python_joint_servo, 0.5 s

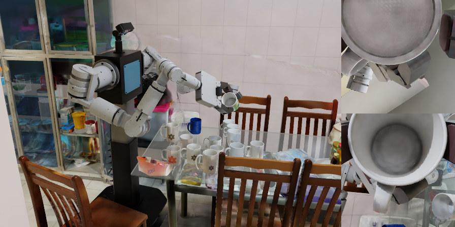R joints 160 -88 72 82 57 -88 -131, 702 -67 401, 44 77 -46, 16 -57 -80, 70. L joints -141 -95 91 -34 -107 79 -42, 699 -29 387, 14 -94 30, 72 31 62, 102. Camera 947 -1677 912, -32 88 -34, 94 34 0
right.servo_j([2.799, -1.545, 1.263, 1.433, 0.996, -1.531, -2.288])
right.gripper.move(0.070)
left.servo_j([-2.454, -1.664, 1.588, -0.590, -1.862, 1.371, -0.726])
left.gripper.move(0.102)

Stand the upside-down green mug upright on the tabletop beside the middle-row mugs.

right.servo_j([2.802, -1.545, 1.266, 1.430, 1.001, -1.529, -2.292])
right.gripper.move(0.031)
left.servo_j([-2.462, -1.501, 1.572, -0.456, -1.936, 1.550, -0.664])
left.gripper.move(0.101)
